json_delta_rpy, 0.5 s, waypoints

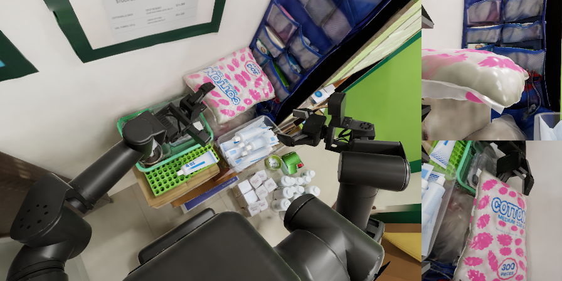R 255 -439 248, 76 30 -58, 36 -93 -1, 107. L 476 -306 204, 26 -97 1, 1 -1 -100, 88. Camera 171 -8 750, 25 -34 -91, -51 -84 18

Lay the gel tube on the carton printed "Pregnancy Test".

{"right": {"position": {"x": 1.8, "y": 11.6, "z": -2.5}, "rotation": {"roll": -3.8, "pitch": 3.2, "yaw": 4.6}, "grip": 0.62}, "left": {"position": {"x": -4.8, "y": 24.7, "z": -1.4}, "rotation": {"roll": -0.1, "pitch": -0.1, "yaw": 0.1}}}
